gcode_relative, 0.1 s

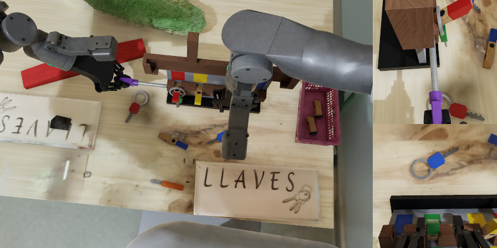R 376 -2 140, -1 0 -100, -10 100 0, 31. L 415 247 94, 4 -71 -70, -100 -6 0, 10. Camera 130 53 841, 27 5 -96, 17 -99 0

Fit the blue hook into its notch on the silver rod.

T1 G91 G1 X-1.8 Y4.9 Z-1.7 A-0.1 B-1.5 C3.1 S31.9
T2 G91 G1 X0.0 Y-3.2 Z-0.3 A0.0 B0.0 C0.0 S0.0
